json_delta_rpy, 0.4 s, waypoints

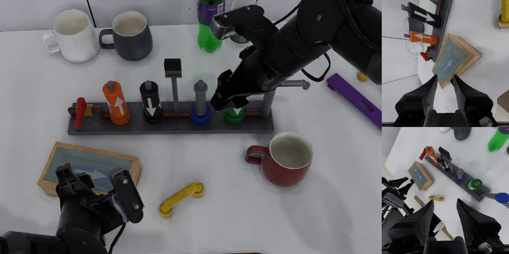R 327 -59 221, 10 46 -88, 65 -70 -29, 49. L 216 183 100, 70 23 -68, -61 -31 -73, 35. Camera -23 -13 719, 50 3 -86, 2 -100 -2

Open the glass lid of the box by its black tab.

{"right": {"position": {"x": -0.7, "y": -0.1, "z": 0.8}, "rotation": {"roll": -0.2, "pitch": -0.1, "yaw": 0.4}, "grip": 0.50}, "left": {"position": {"x": -20.2, "y": 7.6, "z": -6.0}, "rotation": {"roll": 9.6, "pitch": 1.0, "yaw": -10.4}}}
